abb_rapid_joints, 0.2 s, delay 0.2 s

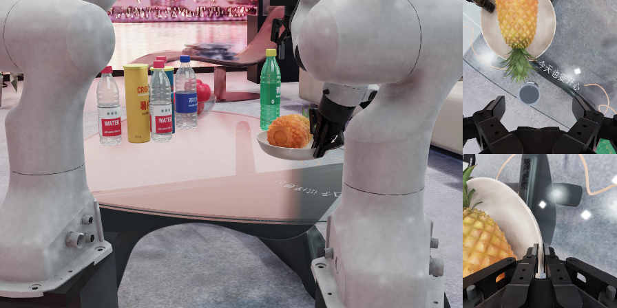R joints 29 17 -14 -140 99 165 -74, 496 -153 60, 36 29 -89, -68 -57 -46, 6. L joints -20 53 -13 -45 10 97 127, 704 -87 248, 0 0 -100, 35 94 0, 85. Camera -751 -170 399, 95 17 -27, 17 -98 0
T_ROB_R: MoveAbsJ [29.4,17.5,-14.3,-139.7,98.8,165.2,-73.7], vmax, fine, tool0;
T_ROB_R: g_MoveTo 6.2;
T_ROB_L: MoveAbsJ [-19.7,53.4,-13.2,-44.5,10.4,97.1,126.5], vmax, fine, tool0;
T_ROB_L: g_MoveTo 85.0;

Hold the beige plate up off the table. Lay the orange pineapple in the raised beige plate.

T_ROB_R: MoveAbsJ [28.7,23.3,-14.3,-136.1,103.7,163.7,-78.8], vmax, fine, tool0;
T_ROB_R: g_MoveTo 0.1;
T_ROB_L: MoveAbsJ [-19.8,53.3,-12.8,-44.9,10.1,97.3,126.4], vmax, fine, tool0;
